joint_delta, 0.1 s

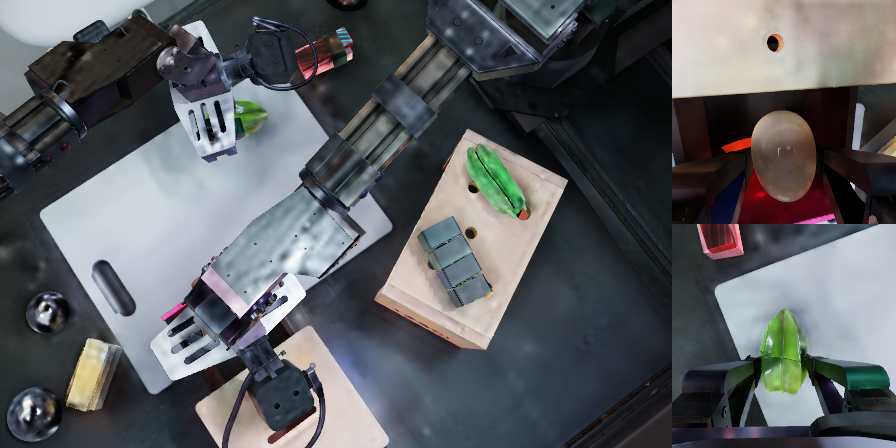R joints 16 41 -27 -7 66 38, -134 81 44, 7 17 -98, 94 -34 1, 39. L joints 11 29 -11 -2 57 -78, 83 -60 84, 1 -25 -97, -1 -97 25, 38. Camera 164 30 794, -15 11 -98, 57 82 1

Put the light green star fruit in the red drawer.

R503469481500535498496 L493509522498459496490
